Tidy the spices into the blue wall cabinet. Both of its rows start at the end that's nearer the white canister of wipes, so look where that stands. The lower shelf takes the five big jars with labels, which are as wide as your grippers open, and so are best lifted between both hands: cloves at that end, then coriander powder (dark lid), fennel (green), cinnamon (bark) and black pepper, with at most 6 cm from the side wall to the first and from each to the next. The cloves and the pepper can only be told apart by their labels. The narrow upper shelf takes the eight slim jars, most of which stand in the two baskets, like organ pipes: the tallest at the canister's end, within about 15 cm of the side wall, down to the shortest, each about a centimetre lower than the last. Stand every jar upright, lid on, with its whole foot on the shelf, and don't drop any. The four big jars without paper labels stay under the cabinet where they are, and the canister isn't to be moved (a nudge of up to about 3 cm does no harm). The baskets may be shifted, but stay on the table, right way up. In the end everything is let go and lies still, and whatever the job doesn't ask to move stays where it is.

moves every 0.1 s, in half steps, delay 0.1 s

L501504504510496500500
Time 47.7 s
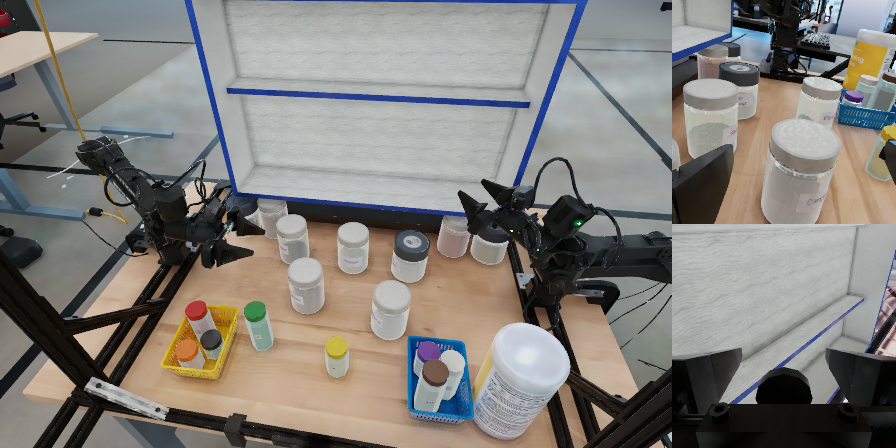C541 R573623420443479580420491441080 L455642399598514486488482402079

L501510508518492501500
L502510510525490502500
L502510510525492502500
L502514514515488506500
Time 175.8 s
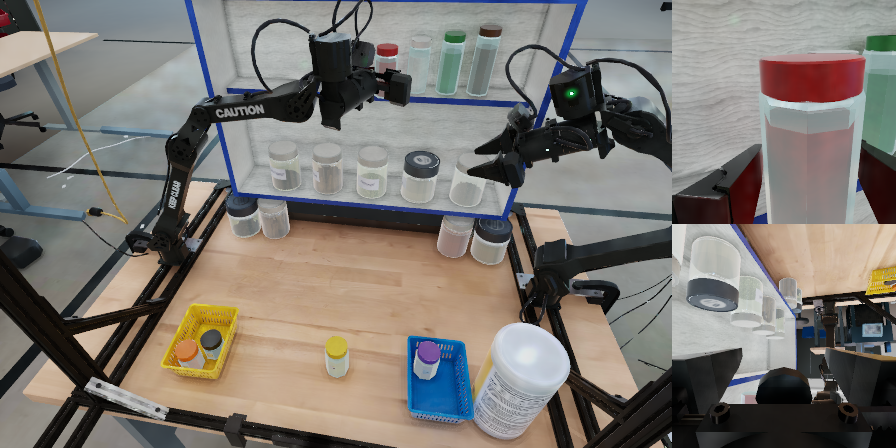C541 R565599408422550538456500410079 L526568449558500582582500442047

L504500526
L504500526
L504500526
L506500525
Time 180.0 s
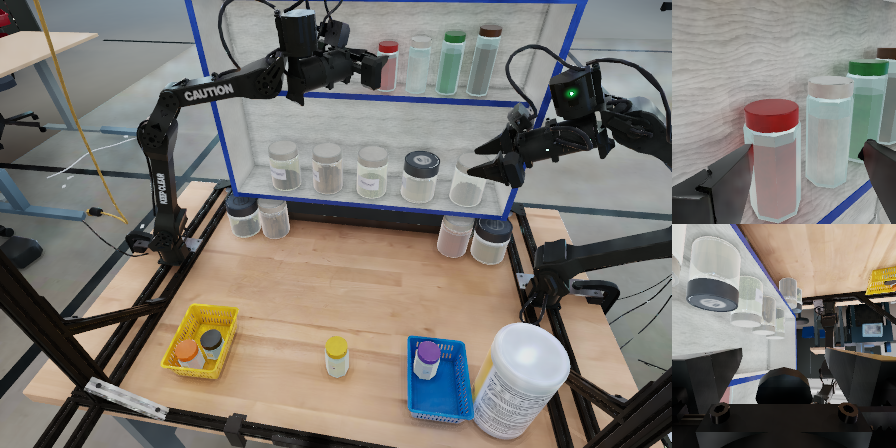C541 R565599408422550538456500410080 L522562452579500561561500421057

L571586410503536504500
L571604386503544504500
L566622366503550506500
L551634350503554504500
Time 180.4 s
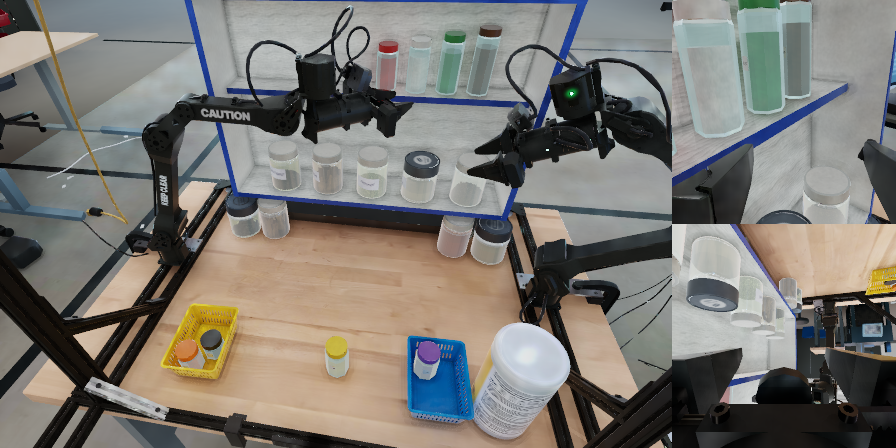C541 R565599408422550538456500410080 L535581433592502539539501408057

L531642339503558504500
L508652329503560506500
L481652329503562506500
L454648333501564506500
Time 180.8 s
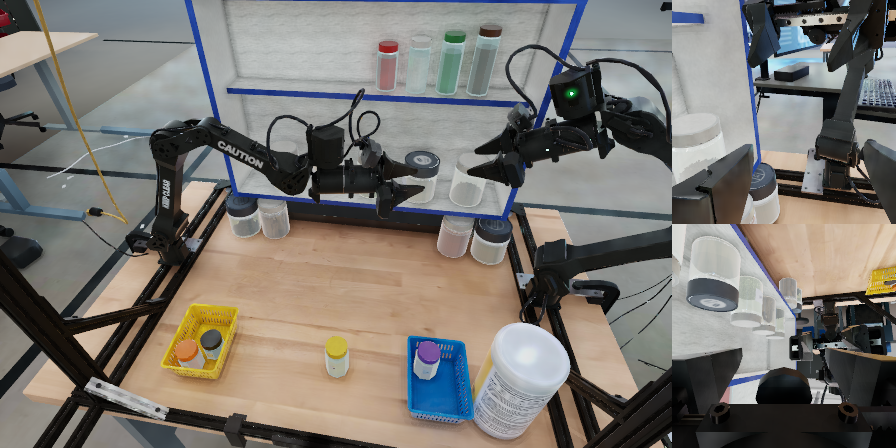C541 R565599408422550538456500410080 L539610400600505500499502400057

L431644343501562506500
L409632356501560504500
L393620373503556504500
L386606392503552504500
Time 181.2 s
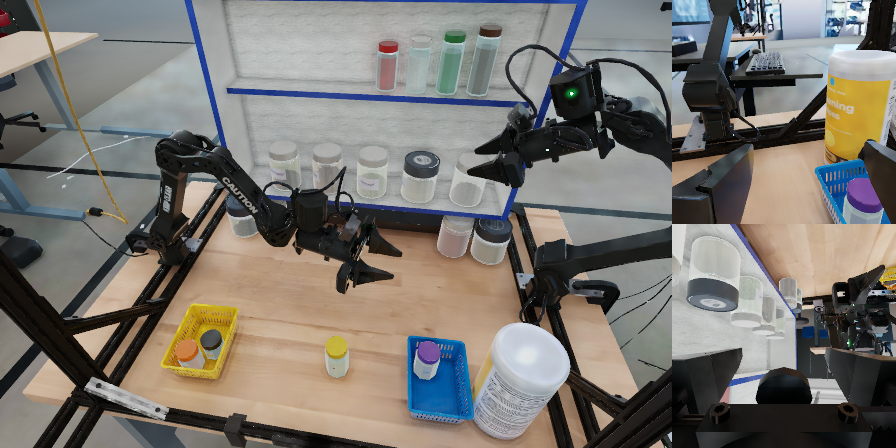C541 R565599408422550538456500410080 L525637370591509459458501409057

L387586412501548504500
L394572432501542504500
L407556450500534502500
L430538466500524502500
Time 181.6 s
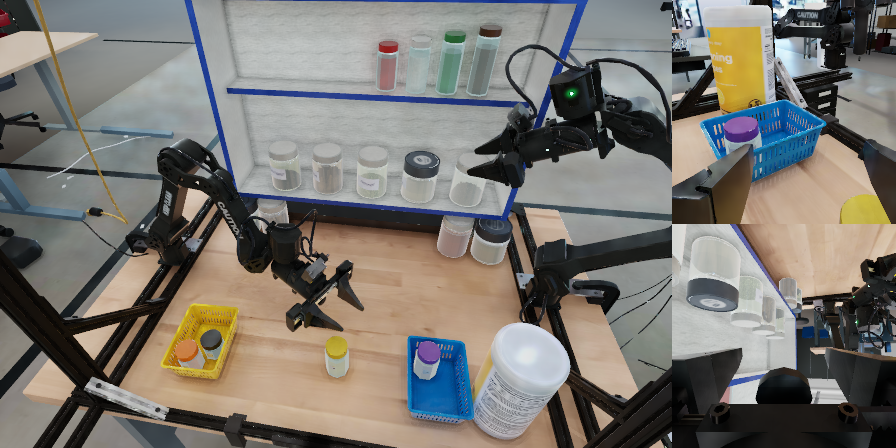C541 R565599408422550538456500410080 L503653353573511433432500427057

L457520482500514502500
L483508495500506500500
L495502497
hold
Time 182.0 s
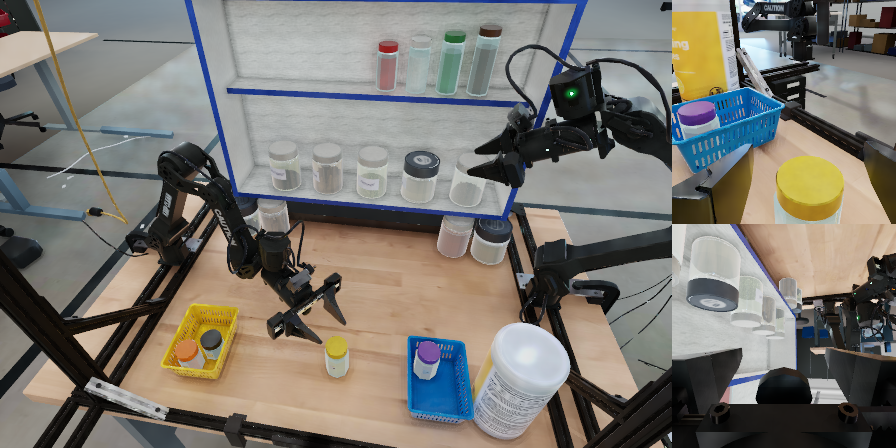C541 R565599408422550538456500410080 L496657350567511427426499432057

hold
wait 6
L502512500
L501524496
L503528493
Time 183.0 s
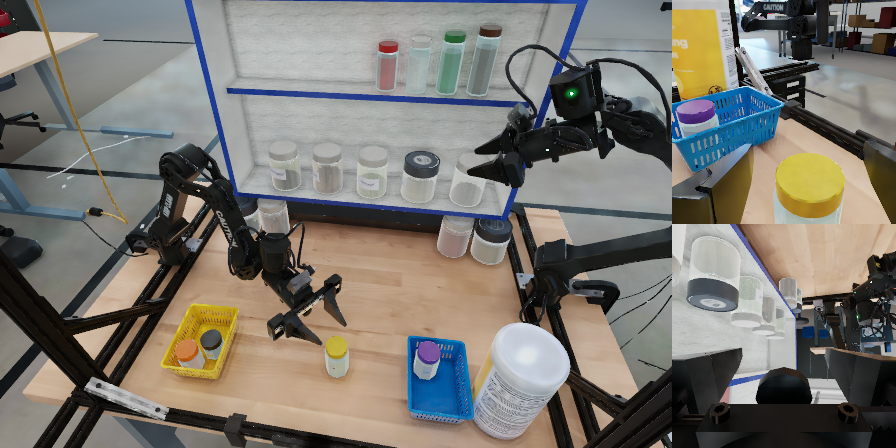C541 R565599408422550538456500410080 L496658350567511427426499433057

L503526493
L503528495
L503526495
L505526493
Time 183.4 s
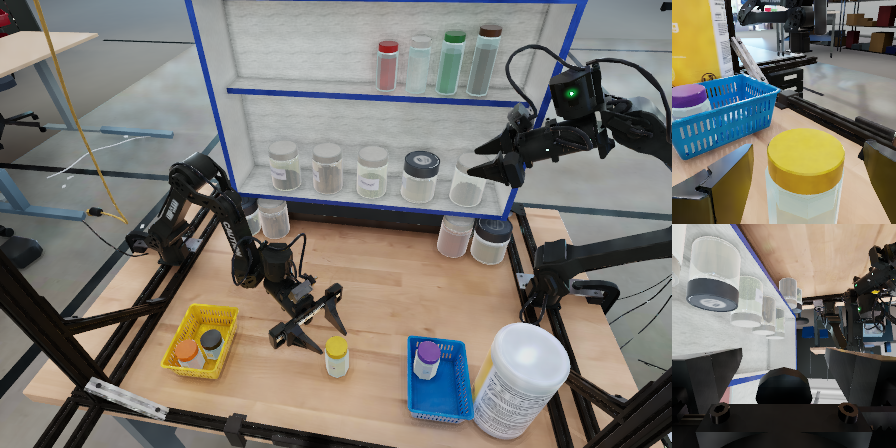C541 R565599408422550538456500410080 L496664349567511426426499433057

L507526491
L509522493
L509518493
L509514493
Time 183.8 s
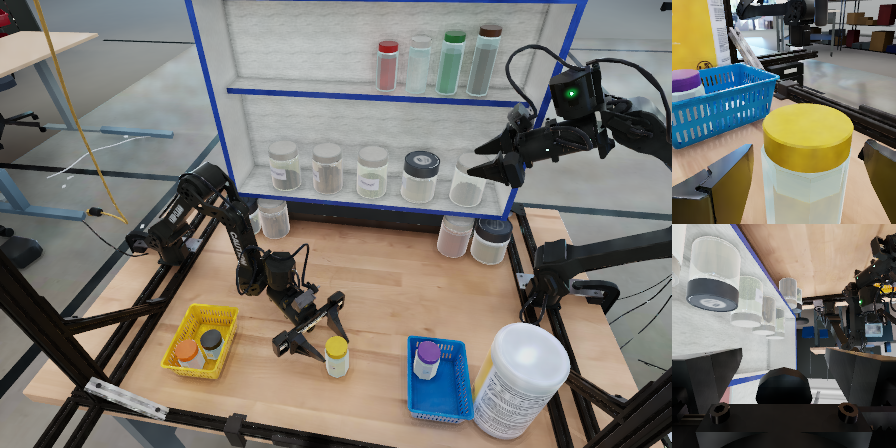C541 R565599408422550538456500410080 L497669347567511426426500433057

L507510493
L505506495
L506504497
L504502497500502500469
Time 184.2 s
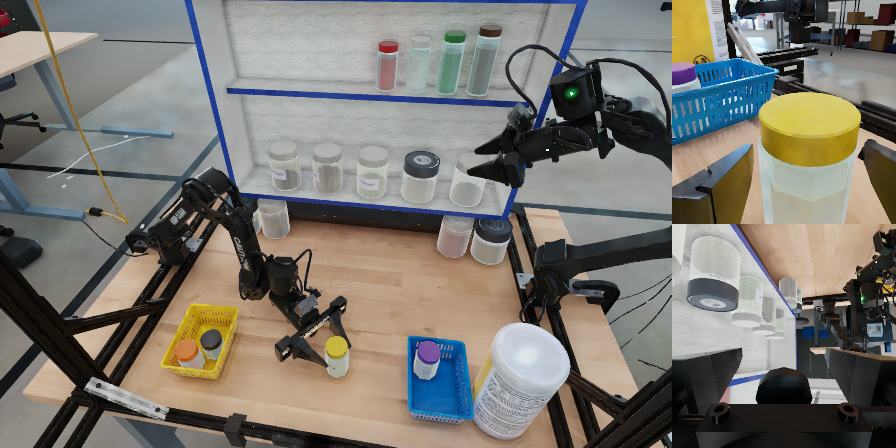C541 R565599408422550538456500410080 L498671346566511426426500433057

L502500498500502500469
L500500502500500500480
L500500500500500500480
L502500500500500500480
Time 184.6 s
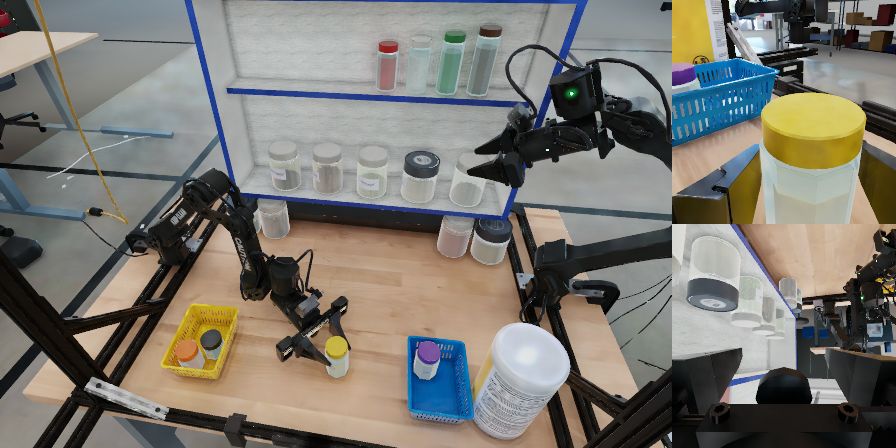C541 R565599408422550538456500410080 L499671346566511426425500433047

hold
L500486500
L498470502
L498446500
L498434500
L498422500
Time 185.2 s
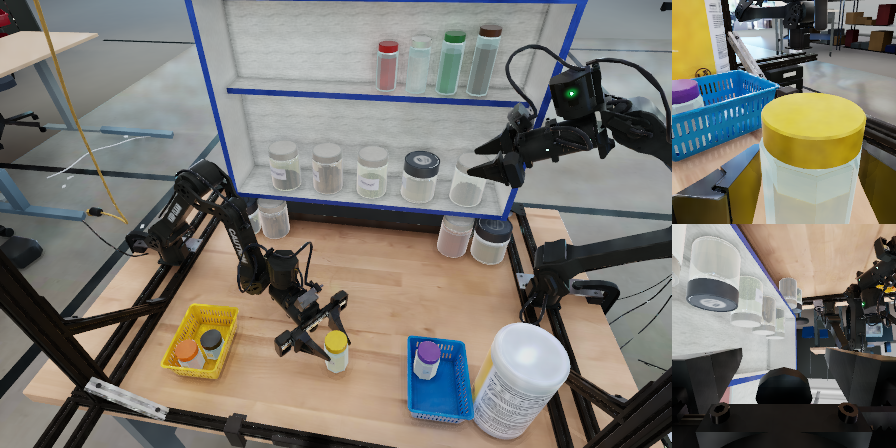C541 R565599408422550538456500410080 L499664346566511426425499433047

L498414502
L498410502
L498408500
L500444500
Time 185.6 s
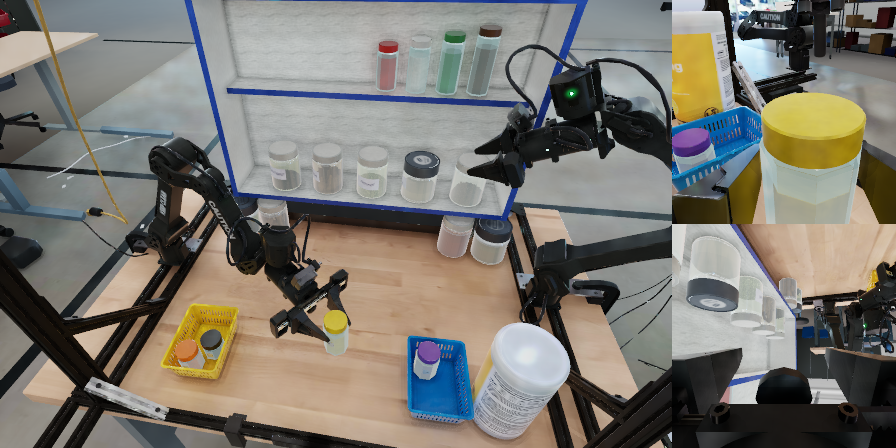C541 R565599408422550538456500410080 L499647346566511426425499433047

L500480500
hold
hold
L505478530500486500490
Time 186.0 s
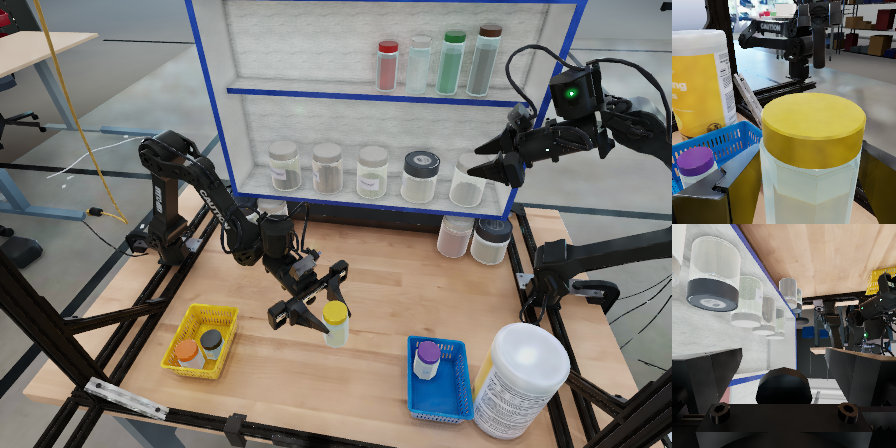C541 R565599408422550538456500410080 L499642346566511426425499433047

L509458557498474500490
L515440581498464498490
L511438585498462500490
L512436589498460500490
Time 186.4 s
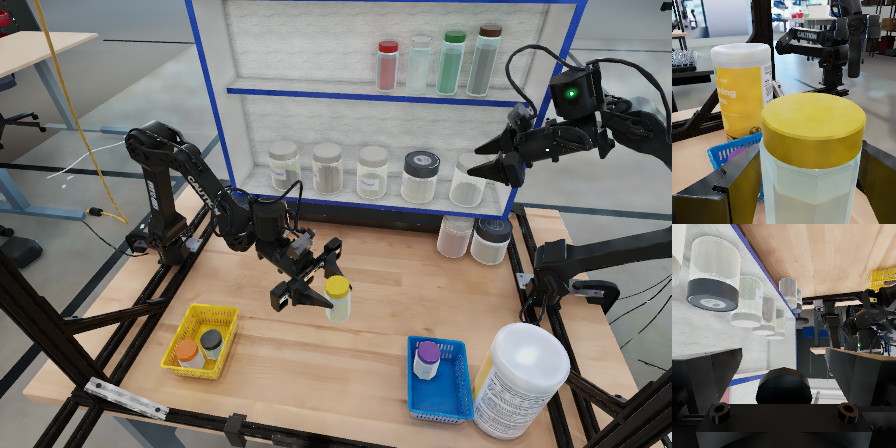C541 R565599408422550538456500410080 L500634357578511438438500421047

L512436591498460500490
L512436591500460500490
L510436592500460500490
L510434590498460500490
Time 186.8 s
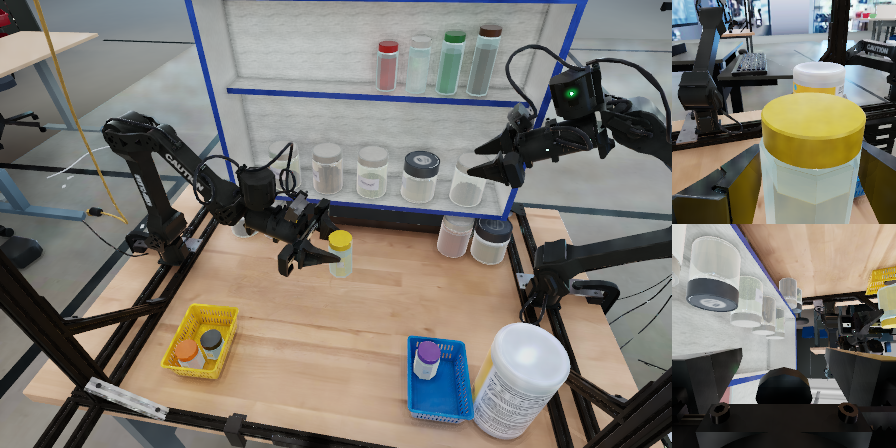C541 R565599408422550538456500410080 L503622375592511462462500408047

L510434590498460500490
L510434590498460500490
L510436592498460500490
L508434592498460500490
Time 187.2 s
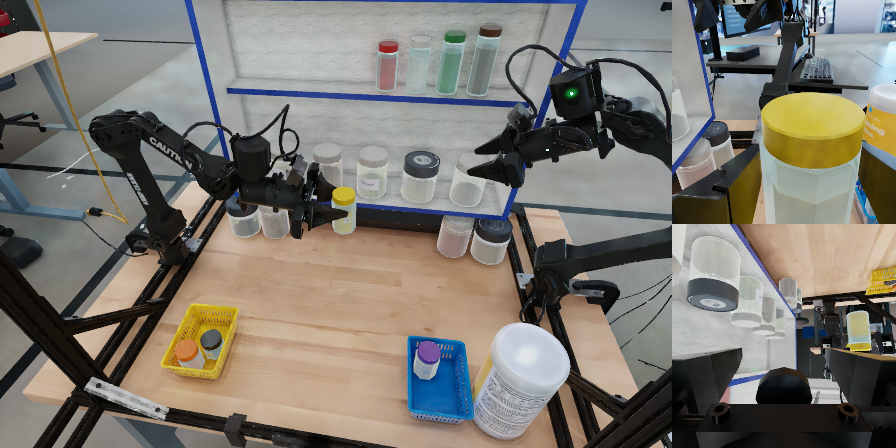C541 R565599408422550538456500410080 L505609393599511489489500401047

L508432590500462498490
L508434590500462498490
L508434590498460498490
L508434592498460500490
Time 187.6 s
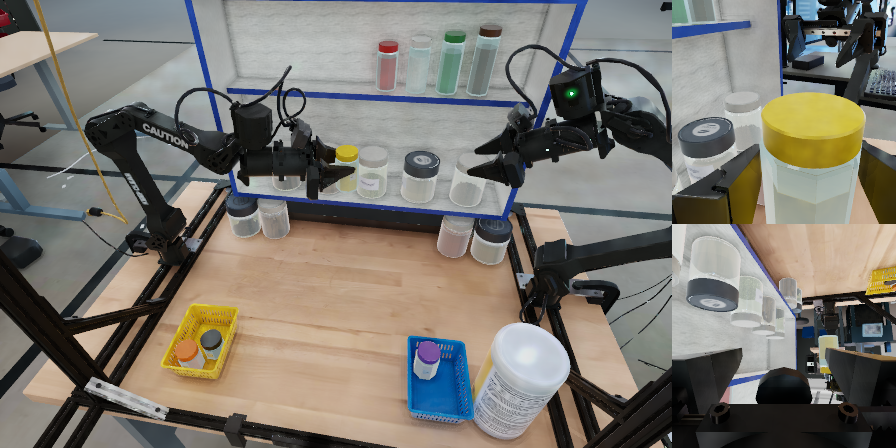C541 R565599408422550538456500410080 L507596411598510515515500401047

L508434590498460500490
L506436590498460500490
L506436590500460500490
L506436590500460500490
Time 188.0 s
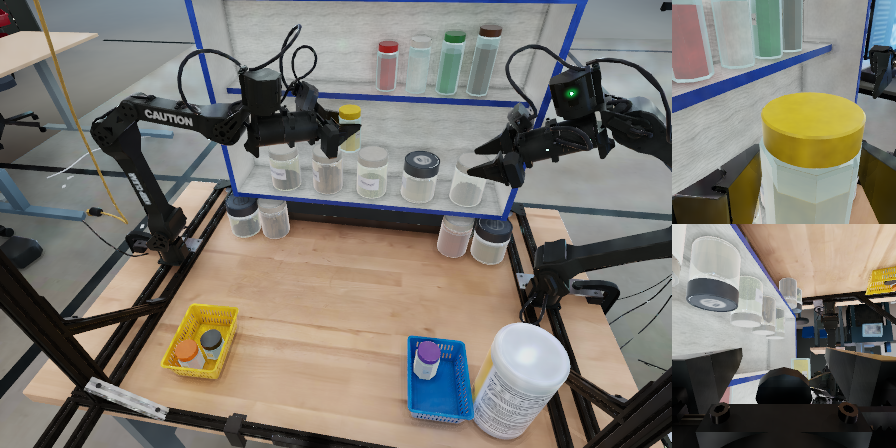C541 R565599408422550538456500410080 L508583429590511542542500409047

L506436590498460500490
L506436590498460500490
L504438588498460500490
L504434588500462498490
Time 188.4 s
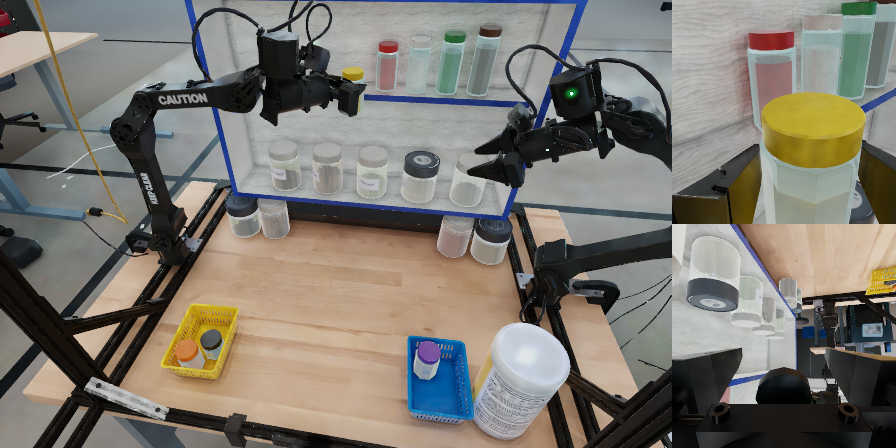C541 R565599408422550538456500410080 L510571446576511565565500424047

L504436588500462500490
L504462554500476500490
L499486518500492500490
hold
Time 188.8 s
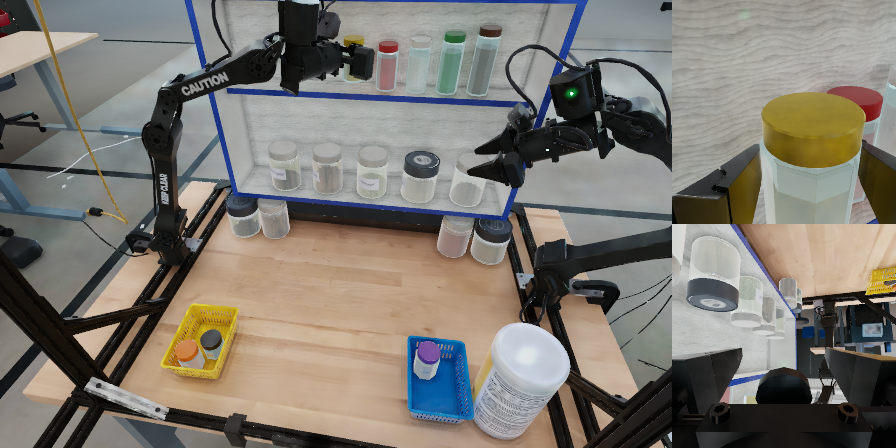C541 R565599408422550538456500410080 L511561460560511579580500439047

hold
hold
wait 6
L502504510500492500490
L501508520500486500490
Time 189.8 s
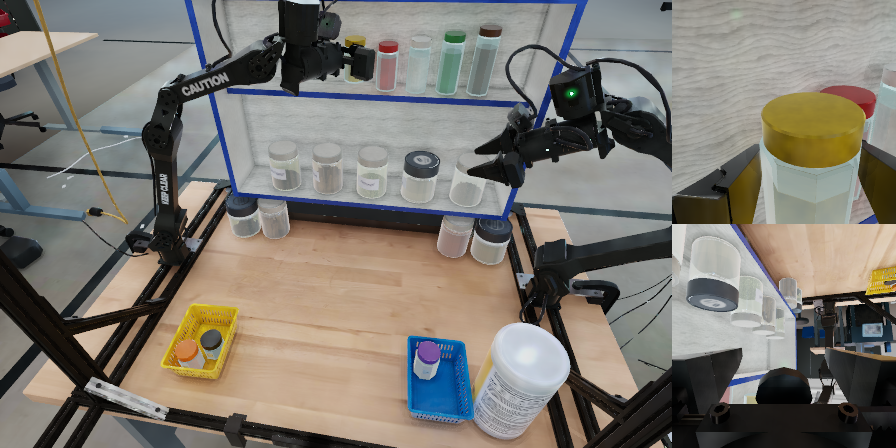C541 R565599408422550538456500410080 L511561460561511579579500439047

L502512526500484500490
L504514528498484500490
L504512526500484500490
L502510526500484498490
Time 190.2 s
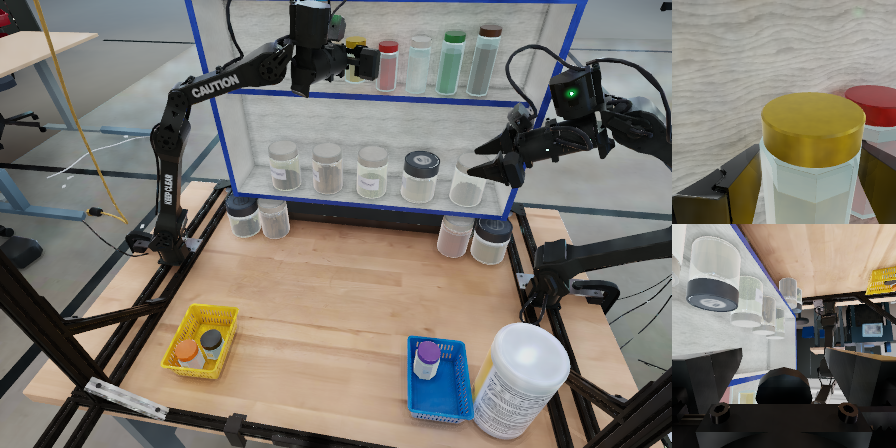C541 R565599408422550538456500410080 L511563465552511585585500448047

L504514526500484500490
L504514524500486500490
L505520517500492500490
L504520514
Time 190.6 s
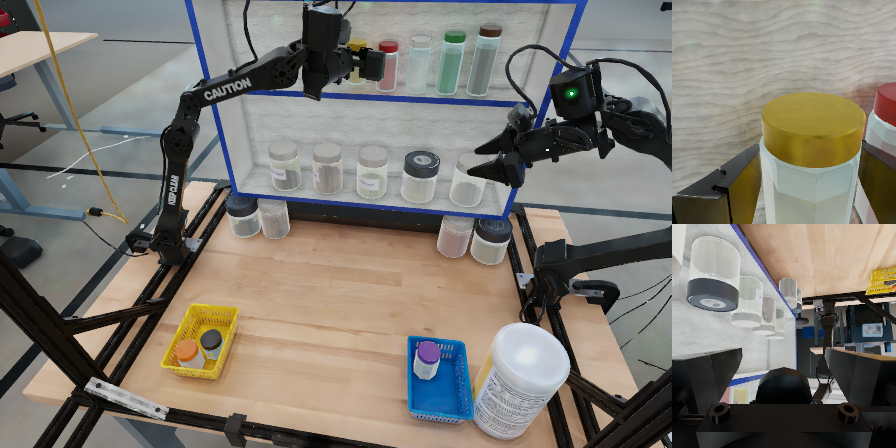C541 R565599408422550538456500410080 L512566470543510590590500456047

L503518508
L501512504
L500510500
L500510500
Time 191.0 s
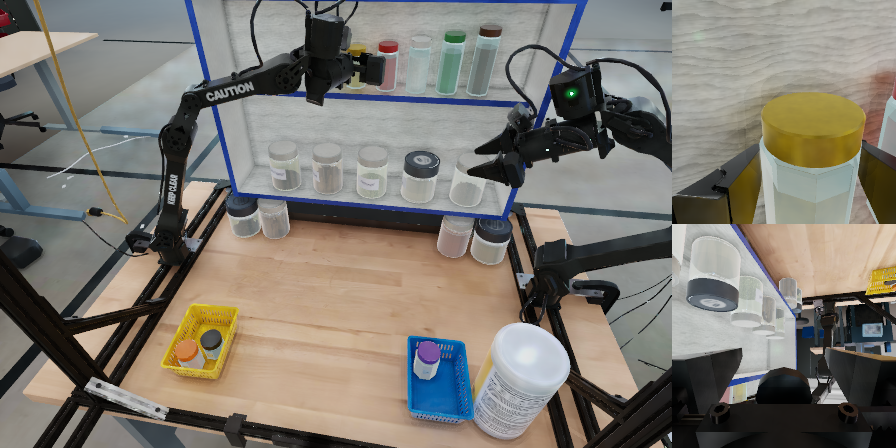C541 R565599408422550538456500410080 L512569472542510590591500458047

L502506500500500500514
L500502500500500500511
L502502498500500500509
hold
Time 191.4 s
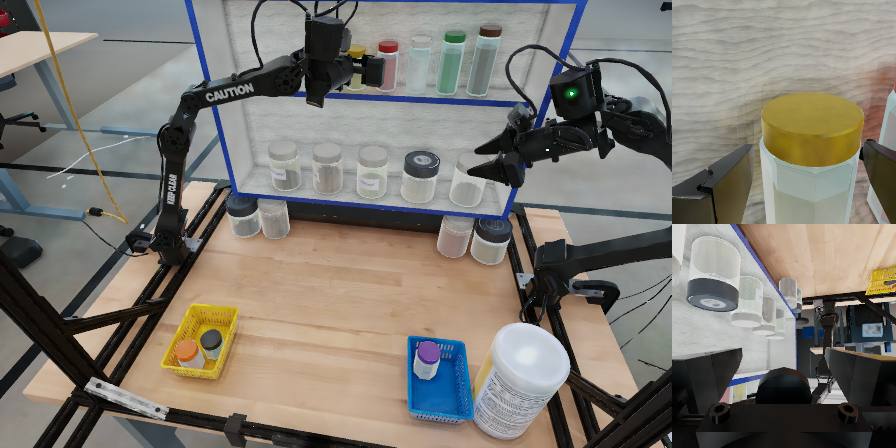C541 R565599408422550538456500410080 L512570472542510590591500458057

hold
hold
L496492488
L489484480
L480470461498502500500
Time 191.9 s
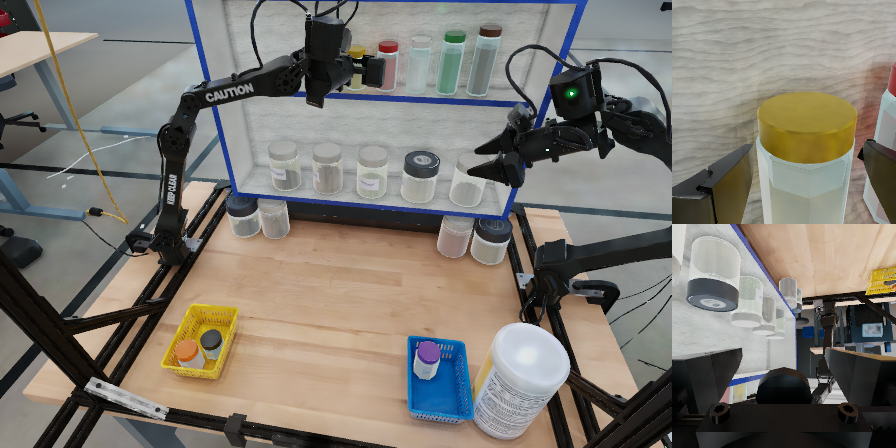C541 R565599408422550538456500410080 L512569470542510590590500457057

L472464452
L474464451500516500500
L481468456502530500500
L486472462502536500500
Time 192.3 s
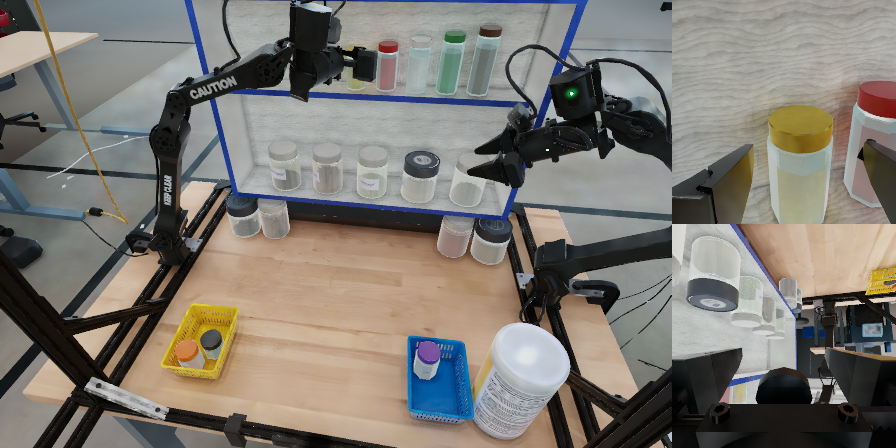C541 R565599408422550538456500410080 L507562461548511587587500451057

L484472462502536500500
L488484478500522500500
L497492492500508500500
hold
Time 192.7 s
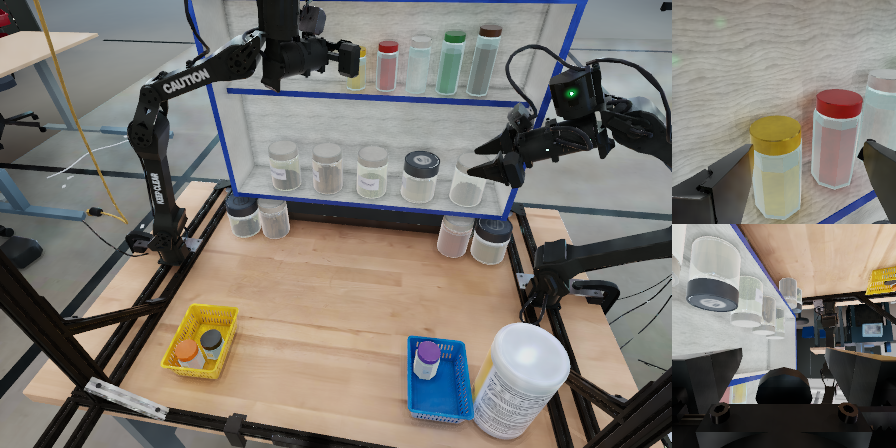C541 R565599408422550538456500410080 L505558455565510575576500435057

hold
hold
hold
L509506493500502500500
L540530471501514506500
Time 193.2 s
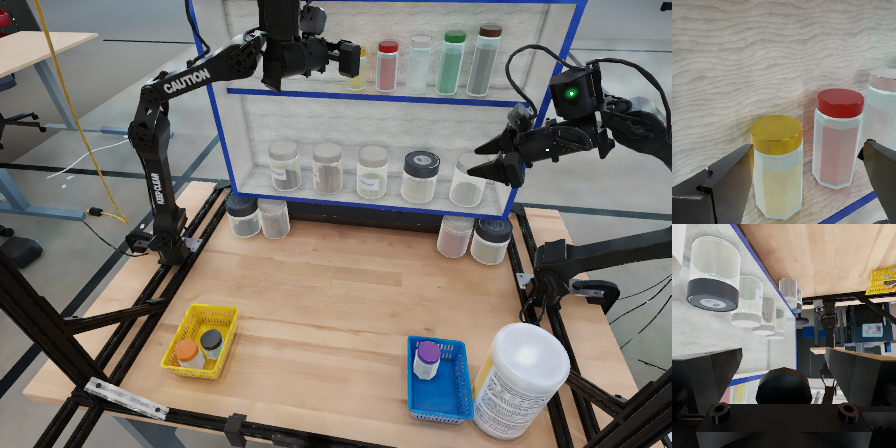C541 R565599408422550538456500410080 L505558455565511576576500435057

L580560441502528510500
L613594407501544516500
L628622373501554518500
L633650343501564522500
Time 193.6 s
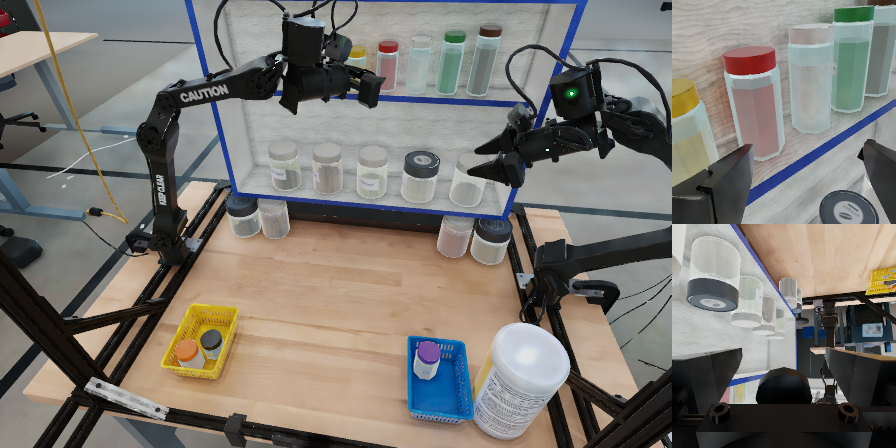C541 R565599408422550538456500410080 L522572442578516560560505420057

L621670317500570524500
L598690298500574524500
L566700287498576525500
L532702289498576525500
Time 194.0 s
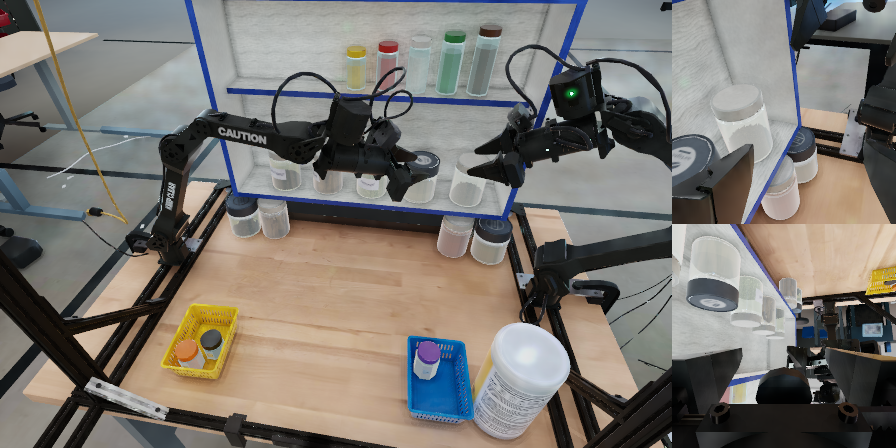C541 R565599408422550538456500410080 L543608406593531518515510402057

L499692298497574523500
L473680316497568521500
L457660343497558517500
L448628377496548515500
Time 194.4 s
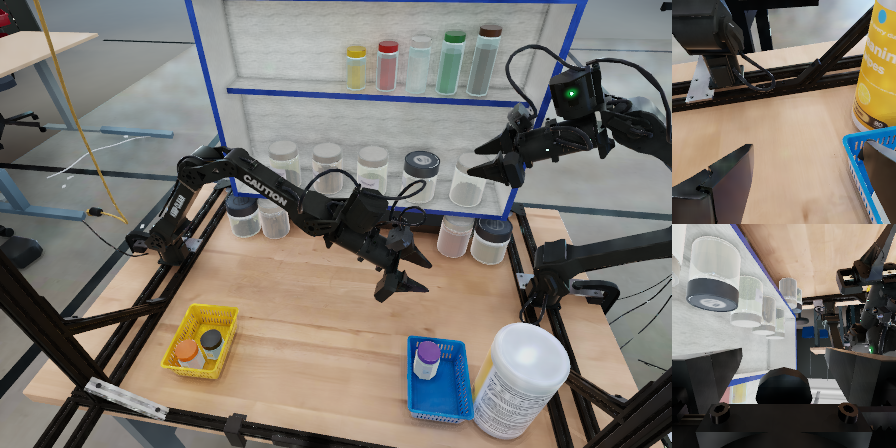C541 R565599408422550538456500410080 L542646367584546472466505406057

L454594412496536511500
L470554450497522507500
L487522480498510502500
L497502494
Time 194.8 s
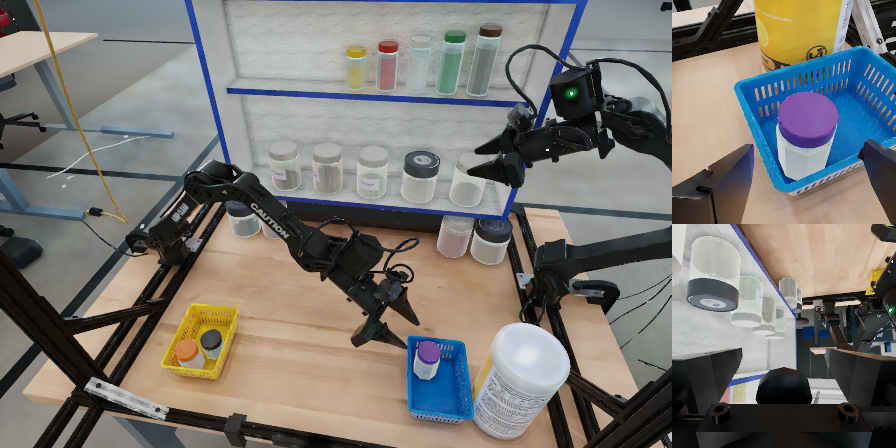C541 R565599408422550538456500410080 L534663351573550453446499416057

hold
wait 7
L509504494
L517510489
L520512487
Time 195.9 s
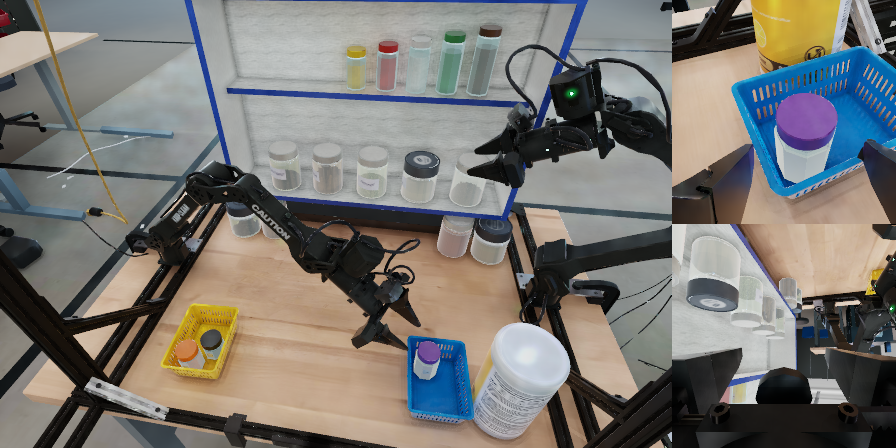C541 R565599408422550538456500410080 L535663351573550453446499416057

L518512485
L518510487
L518510485
L518510485
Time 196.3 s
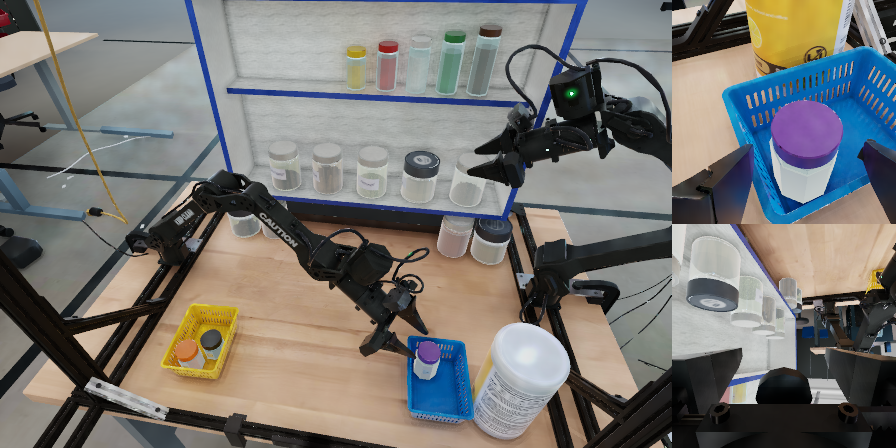C541 R565599408422550538456500410080 L539666348573550453446500416057

L520510489
L517508491
L513508490
L511506490
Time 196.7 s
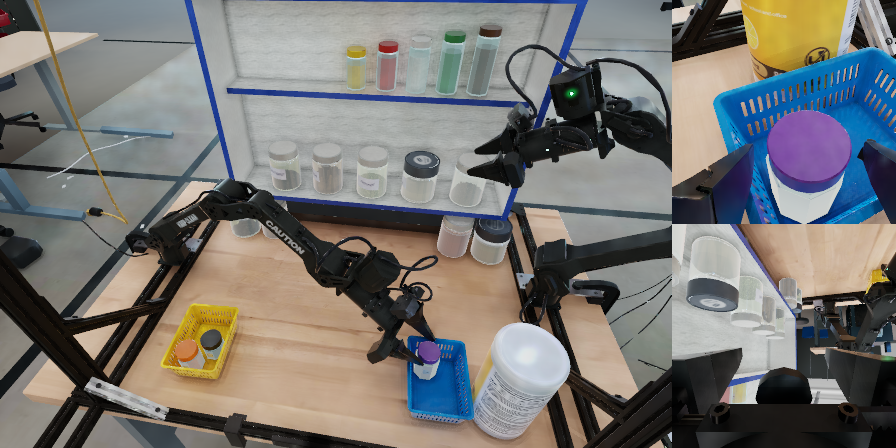C541 R565599408422550538456500410080 L542668346573550453445500416057

L509506494
L508500497
L506504497
L504502499500500500470
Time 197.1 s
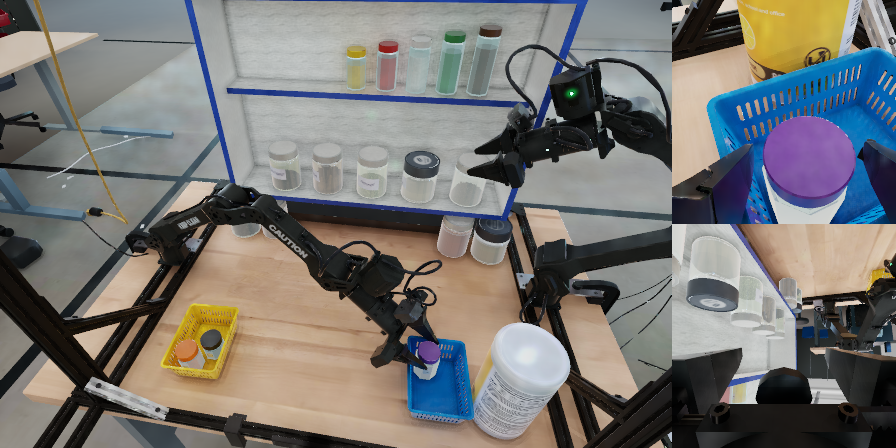C541 R565599408422550538456500410080 L543669345572550453445500416057

L502502500500500502470
L500500500500500500480
L500500498500500500482
L500502500500500500482
